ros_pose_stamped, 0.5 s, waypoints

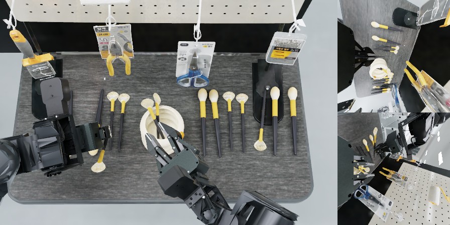R 467 28 232, 81 56 -18, 58 -71 40, 27. L 492 154 159, 46 -33 -82, 8 -91 41, 7. Camera 132 -9 1143, 39 2 -92, 5 -100 0
right_pose: {position: {x: 0.4674, y: 0.0279, z: 0.2320}, orientation: {x: -0.669, y: -0.377, z: -0.638, w: 0.062}}
right_gripper: {position: 0.0266}
left_pose: {position: {x: 0.4923, y: 0.1535, z: 0.1593}, orientation: {x: 0.950, y: 0.090, z: 0.224, w: 0.197}}
left_gripper: {position: 0.0066}

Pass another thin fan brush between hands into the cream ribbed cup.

right_pose: {position: {x: 0.4257, y: 0.0374, z: 0.2633}, orientation: {x: -0.536, y: -0.470, z: -0.702, w: -0.009}}
right_gripper: {position: 0.0263}
left_pose: {position: {x: 0.4852, y: 0.0911, z: 0.2239}, orientation: {x: 0.930, y: 0.115, z: 0.100, w: 0.334}}
left_gripper: {position: 0.0000}
